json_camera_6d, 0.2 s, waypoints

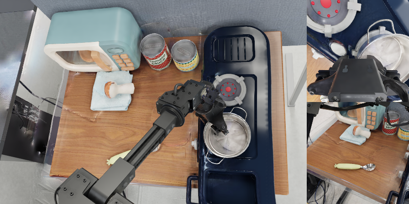R 134 49 689, 36 44 82, 58 59 -56, 27. Camera 741, -26 -32 -91
{"arm": {"position": [0.134, 0.049, 0.689], "rotation": [0.731, -0.681, 0.039, 0.578, 0.589, -0.565], "gripper": 0.027}}

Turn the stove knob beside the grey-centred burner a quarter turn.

{"arm": {"position": [0.130, 0.042, 0.677], "rotation": [0.727, -0.687, 0.026, 0.578, 0.590, -0.564], "gripper": 0.027}}
